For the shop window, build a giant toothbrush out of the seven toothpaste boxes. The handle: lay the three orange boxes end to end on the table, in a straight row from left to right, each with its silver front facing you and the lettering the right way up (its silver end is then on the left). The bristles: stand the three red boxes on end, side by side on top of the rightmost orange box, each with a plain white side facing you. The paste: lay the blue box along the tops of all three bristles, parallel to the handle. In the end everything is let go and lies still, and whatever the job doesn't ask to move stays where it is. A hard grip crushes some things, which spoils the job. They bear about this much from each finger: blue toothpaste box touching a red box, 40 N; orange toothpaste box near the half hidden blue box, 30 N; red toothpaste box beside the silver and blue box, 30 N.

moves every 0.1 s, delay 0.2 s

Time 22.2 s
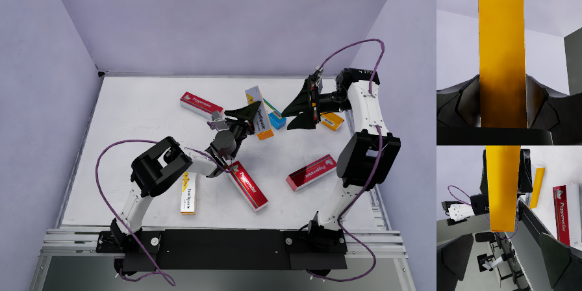C560 R551673372408537513537593503087 L534679390541478589462408494044

L500502501
L500502501
L500502501
L500502501
L500502501
L500502501
L500502501
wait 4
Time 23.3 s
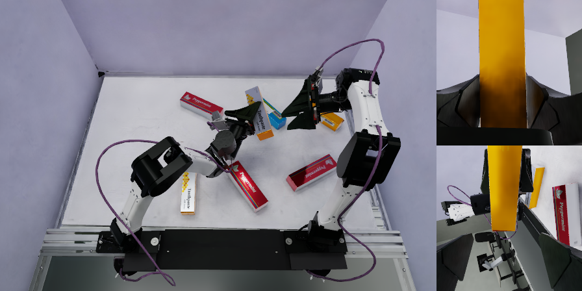C560 R551673372408537513538593503087 L534680391541479589463407495044

hold
R498501499
R495501499499500499500
R489503498498500498500
R484502497
R477501495500500498500
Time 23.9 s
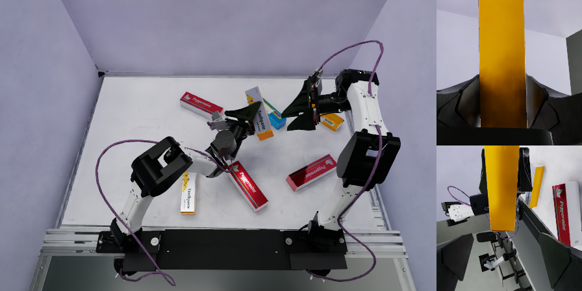C560 R551674372408537513538593500087 L534680391541479589463407495044

R474498495502500498500
R474495498504500498500
R476497501505501498500
R477500503505501499500
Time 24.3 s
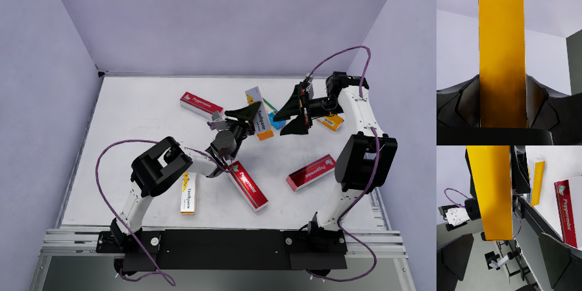C560 R545677370409539509539592495087 L534680391541479589463407495044

R478501503505501499500
R479499504506501500500
R481497504506501500500
R484495504507501500500
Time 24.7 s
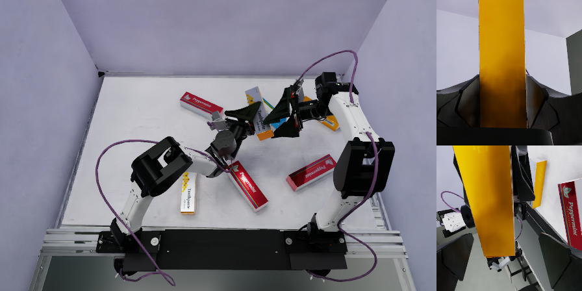C560 R538680369409541508540591493087 L534680391541479589463407495044

R486494504507501500500
R490493504507501500500
R492492503507500500500
R495491503507500500500
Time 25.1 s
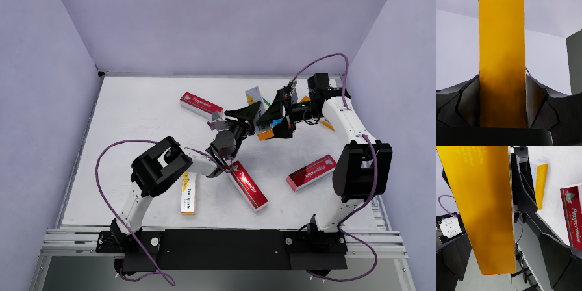C560 R533682369409541509540591493087 L534680391541479589463407495044

R497491501506500500500
R497491500506500501500
R498491500506500500500
R498490499506499500500
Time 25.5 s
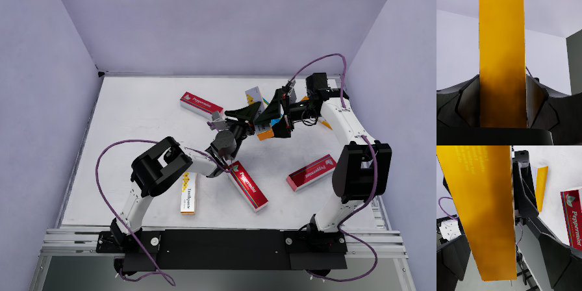C560 R532682370409541510540591493087 L534680391541479589463407495044

R498490500506499500500
R498493500505499500500
R499495502503500500500
R500497502
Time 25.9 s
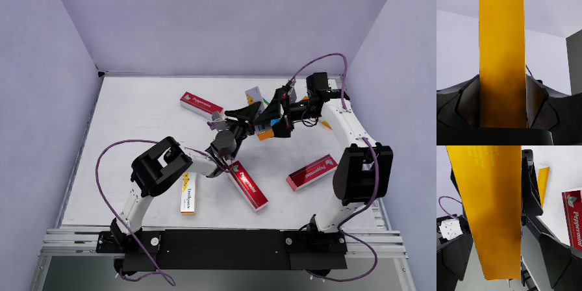C560 R532681369409541511540591495087 L534680391541479589463407495044

R500498502
hold
hold
hold
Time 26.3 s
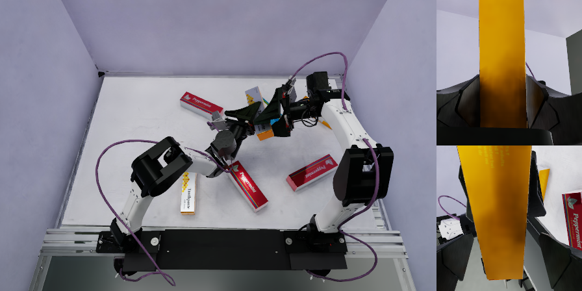C560 R532680370409540512540591497087 L534680391541479589463407495044

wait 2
R500499501501500500494
R500499501501500500494
R500500500500500500488
R500500500500500500488
R500500500500500500488
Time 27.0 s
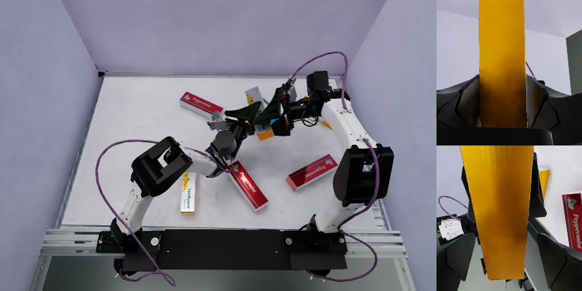C560 R532680370409540512540591497081 L534680391541479589463407495044

R500500500500500500488
R500500500500500500488
R500500500500500500488
R500500500500500500488
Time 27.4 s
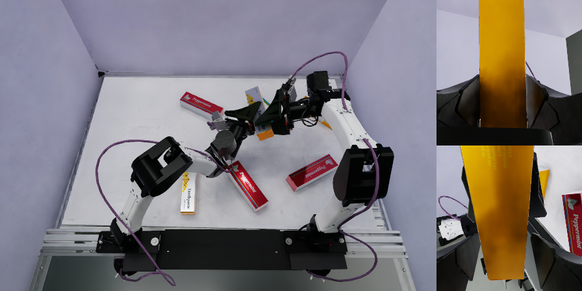C560 R532680370409540512540591497064 L534680391541479589463407495044

R500500500500500500488
R500500500500500500488
R500500500500500500488
R500500500500499501488
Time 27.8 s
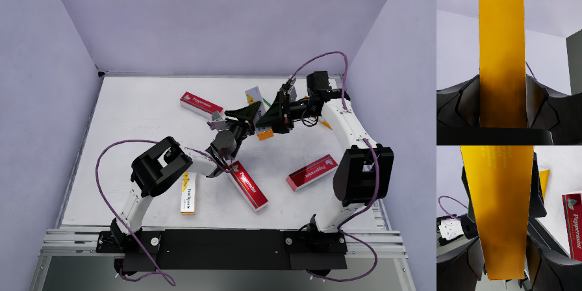C560 R532680370409541512541591497047 L534680391541479589463407495044

R500499499500499501488
R500499499500499501494
R500499499500499501494
R500499499500499501494
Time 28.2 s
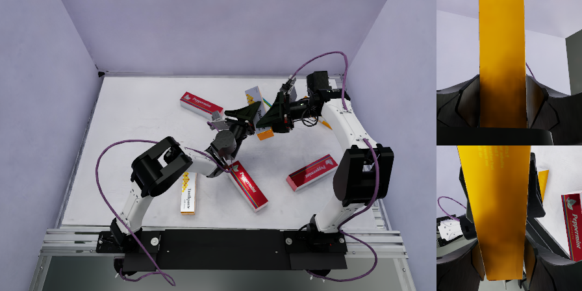C560 R532680370410541512541591497043 L534680391541479589463407495044

R500499499500499501504
hold
hold
hold
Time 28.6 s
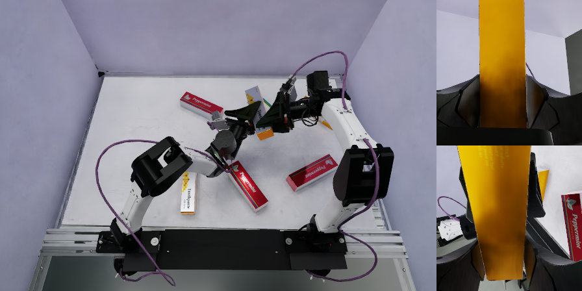C560 R532680370410541512541591498043 L534680391541478589463407495044

L500502499
L500502499
L500502499
L500502500
L500503500
L500503499
L500502499
L500502500
L500503500
L500502500
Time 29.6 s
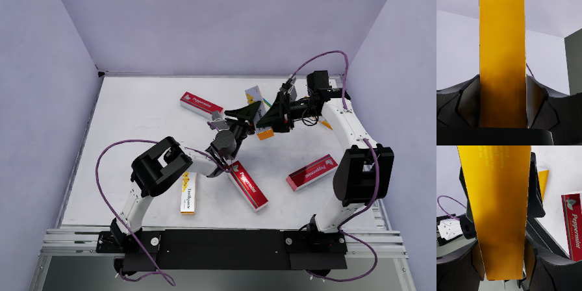C560 R532680370409541512541591498043 L534680391541478589463407494044

L500502499
L500502500
L500502500
L500502500
L500502500
L500502500
L500502500
L500502500
L500502500
L500502500
L500502499500500501540
L500502499500500501540
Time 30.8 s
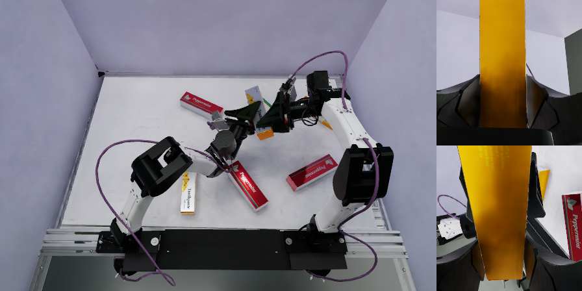C560 R532680370409540511540591499043 L534680391541478589463407494044

L500502500500500501539
R500502502 L500500500500500501511
R500502502 L500500500500500501506
R500502502
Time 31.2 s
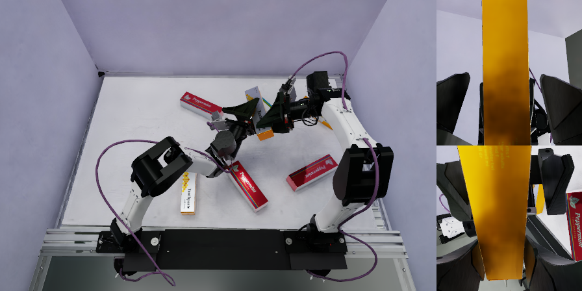C560 R532679369409540511540592497043 L534680391541479589463407495088

R500502502
R500502502
R500502502 L495502496
R500502502 L490504492
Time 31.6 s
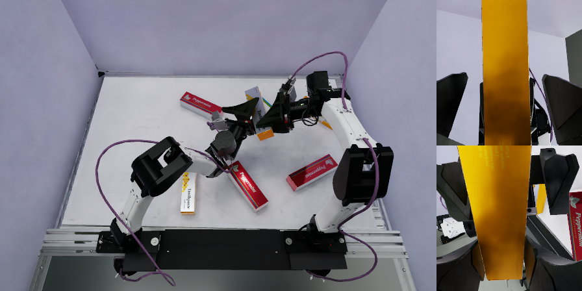C560 R532679369409540511539592497043 L534680391541479589463407495091

R500502501 L477508482
R501502500 L466503473502500497500
R504501501 L461496472502499503500
R508499501 L462494475501499511500
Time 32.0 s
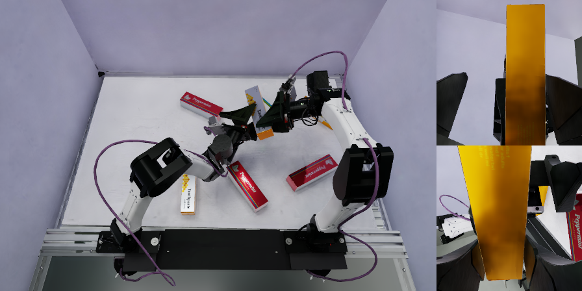C560 R532679370409540511540592498043 L528688386542485589468405499091

R510505502505497495500 L469492482500500519500
R510511503511492490500 L475495487498501525500
R507524505521485482500 L476508492495501530500
R503536505529479475500 L475524493492501535500
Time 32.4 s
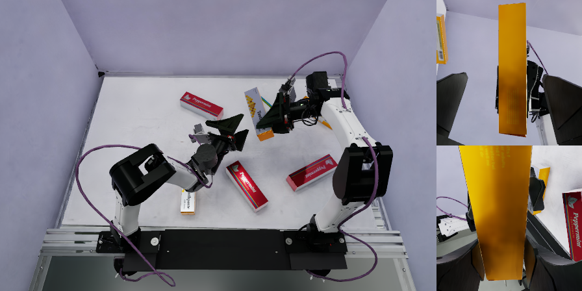C560 R532681370409541510541591499043 L519686378544489589478402499091

R500545502532473471500 L472536489489502537500
R498548500534469469500 L470540485488503537500
R501545503535465469500 L466543482487503537500
R507543507535464469500 L463545480487504536500
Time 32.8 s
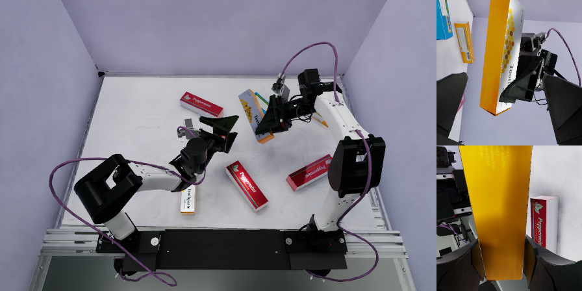C560 R531691371417556505555579527043 L512686374547504588505400502091

R510538511534462469500 L462548478486505536500
R511536512533460469500 L460550476485506537500
R511533513531458469500 L460551474484507537500
R512530515530456470500 L459550472483508536500
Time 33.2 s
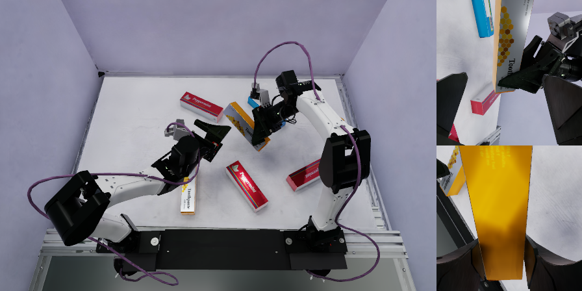C560 R530704371434575499555550567043 L502693368547526584534407510091

R512527517528456471500 L459548472482509536500
R512526519526455471500 L460543471481510535500
R512532518521464476500 L462535472480511534500
R511538517516473482500 L465525474480512533500
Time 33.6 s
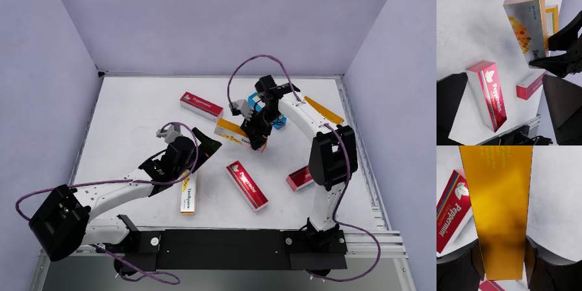C560 R530715373456590497529518594043 L492705359542552575563424518091

R511539514511484488500 L467519476479514532500
R512541509506492491500 L468518476477515532500
R510531507504495493500 L470519478473517532500
R507522507504497495500 L472519478470518532500
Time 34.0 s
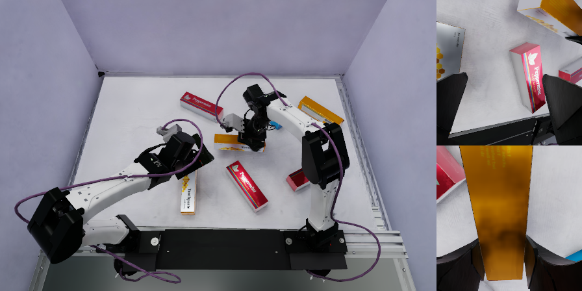C560 R531726376469595499506503600043 L484711352533574559583448519091

R506511506504498496500 L473513479468519529500
R506505504503498496500 L473509477467519527500
R506503501502498496500 L473507476467518523500
R507503500501498496500 L474506475468516521500
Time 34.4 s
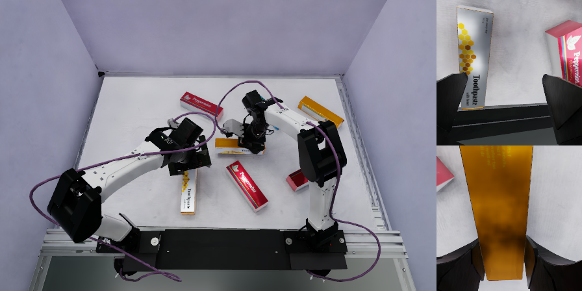C560 R531732377470595501504500600043 L479715348518593533596477512091

R508503499501499495500 L478514479475511515500
R508503498500499495500 L482521483483507511500
R507502498500499496500 L486521488490503507500
R505501498500499497500 L489519493494501505500
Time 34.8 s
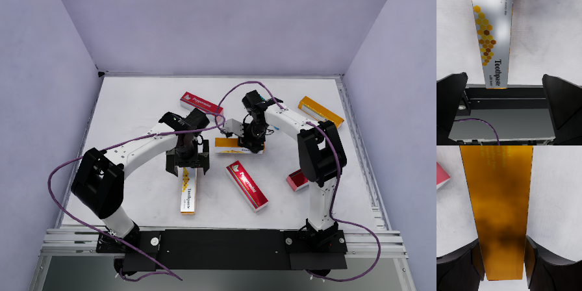C560 R531732378470595502504499600043 L474718344506600507600494501091

R503501497 L491515496495500505500
R502501497 L494512500497499504500
R501500497 L494509501497499504500
R500499497 L494508500497498504500
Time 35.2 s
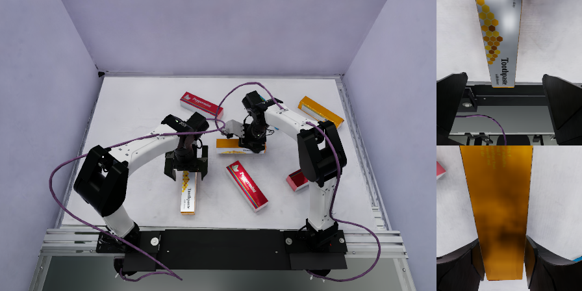C560 R533733378473596503503498600043 L473721341503600502600497498091

R500499498 L494508500497498504500
L494508500497498504500
L494506500497498503500
L495503500499499502500
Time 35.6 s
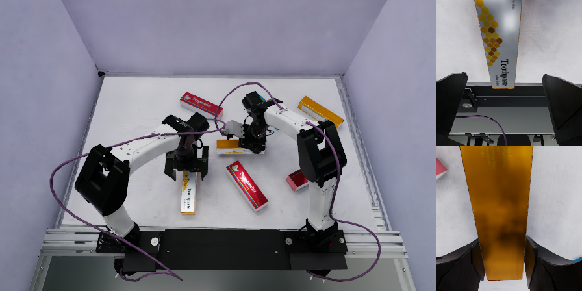C560 R533733378474596502502498600043 L473722341503600501600497498091

L497500500
L498499499
L498499498
L499499498
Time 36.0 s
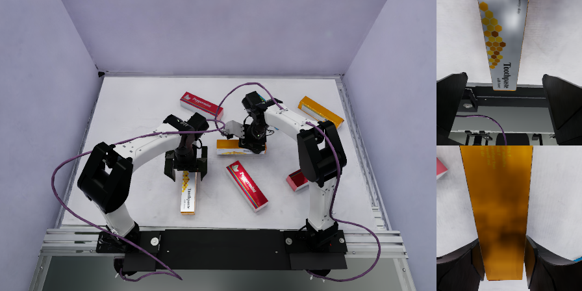C560 R533733377474596502502498600043 L472723342501600500600499499091

L499499498
L499499498
L499499498
L499499498
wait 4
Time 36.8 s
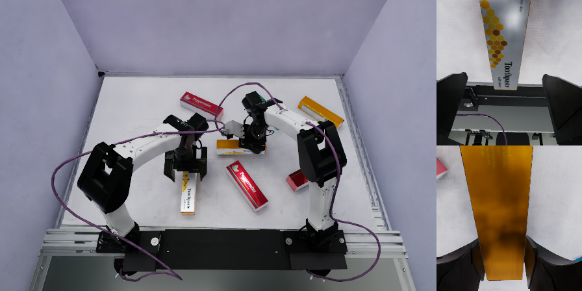C560 R533733377474596502502498600043 L471723341501600499600499499091

R499501500 L500503501
R499503500 L500508502
R498505500 L501518503
R498508499500500501500 L503527505
R498510499 L505534507
R497512500 L506538508
R496511501 L506536509
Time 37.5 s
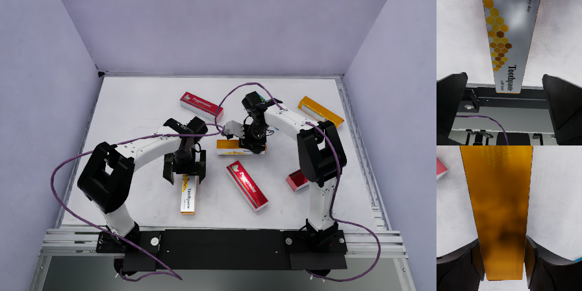C560 R533733377474596502502499600043 L470727340500600498600500499091

R496510503 L507531510503500499500
R496511501 L507523510504500498500
R497511501 L507518510503500498500
R497511500 L506512508503499498500
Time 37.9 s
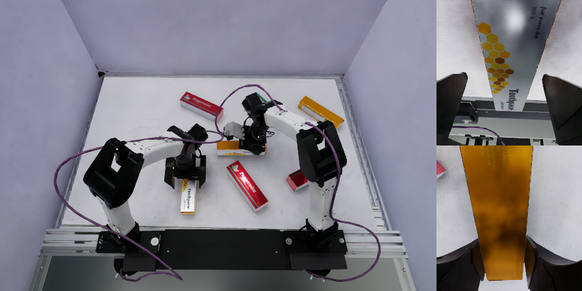C560 R533735377474596503502498600043 L469736340499600497600501499091

R497510500 L505509507
R497510500 L504508505
R497509500 L503507505
R497509500 L504506505
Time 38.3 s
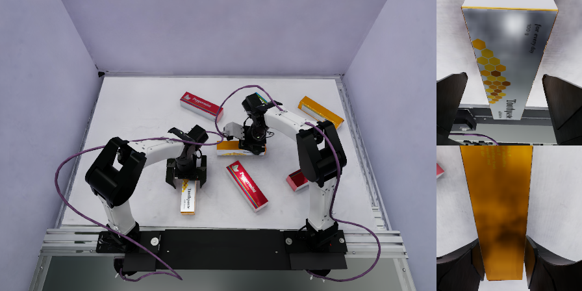C560 R533735377473596503502497600043 L470738341500600499600500499091

R498508499 L503506504
R498506499 L503505503
R498502500 L502504503
L501502502
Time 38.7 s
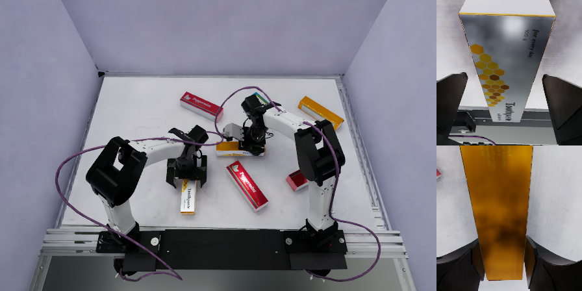C560 R532737377473596503502498600043 L470739341501600500600499499091

hold
hold
hold
hold
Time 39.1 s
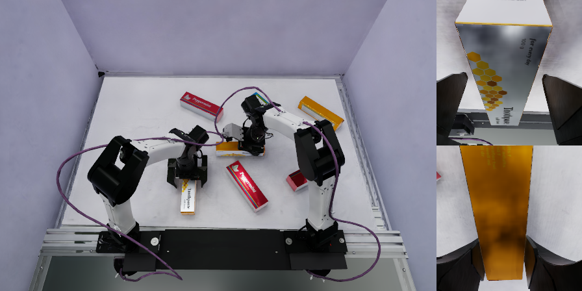C560 R532737378473596503502498600043 L471740342501600500600499500091

R501500499500500500540 L500499500500501500494
R501500499500500500540 L500499499500501501494
R501500499500500500540 L500499500500501501488
R501500499500500500511 L500499500500500500488
R501500499500500500507 L500499499499500500488
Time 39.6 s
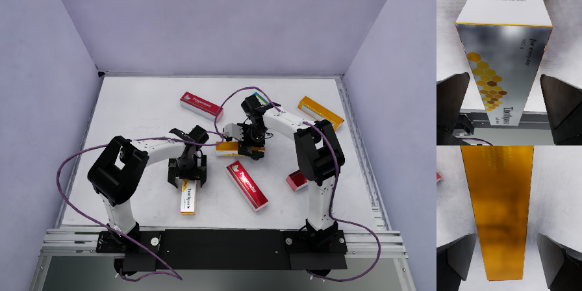C560 R532737378472596503502498600082 L471740342501600501600499500085

L501499499499500500488
L501499499499500500488
L501499499499500500488
L501499500499500500488
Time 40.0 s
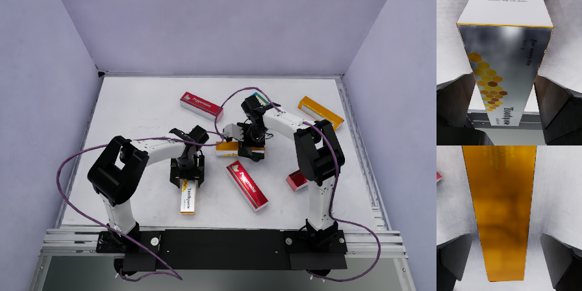C560 R532738377473596502502498600091 L471740342500600501600500500065

L501499500500500500488
L502499501500500500488
L501499500500500499488
L501499500500500499488
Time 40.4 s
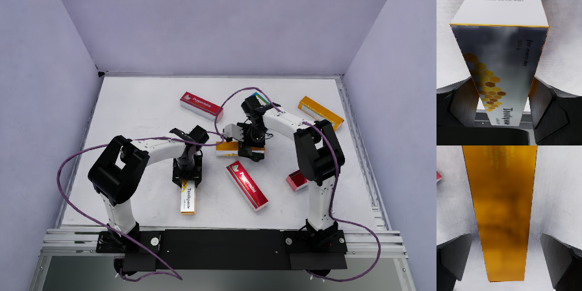C560 R532738377473596502502498600091 L471740342500600500600500500051

L501499500500500499488
L501499500500500500488
L501499500500500500494
L501499500500500500494
